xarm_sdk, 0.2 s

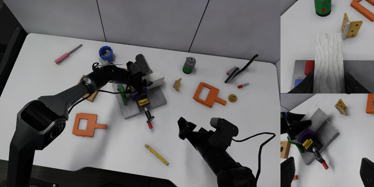R 284 -178 220, 67 35 -65, -10 -83 -55, 81. L 487 -12 87, 36 -59 -72, -85 -52 0, 35. Camera 101 -46 870, 38 6 -92, 16 -99 0
right.set_servo_cartesian([283.5, -178.1, 220.3, -139.6, -31.5, -30.8])
right.set_gripper_position(693)
left.set_servo_cartesian([487.1, -11.8, 86.8, -180.0, -43.9, -58.6])
left.set_gripper_position(297)

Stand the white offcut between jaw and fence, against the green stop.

right.set_servo_cartesian([284.5, -176.4, 219.2, -140.1, -31.4, -30.0])
right.set_gripper_position(659)
left.set_servo_cartesian([487.0, -11.6, 86.8, -180.1, -43.9, -58.5])
left.set_gripper_position(0)
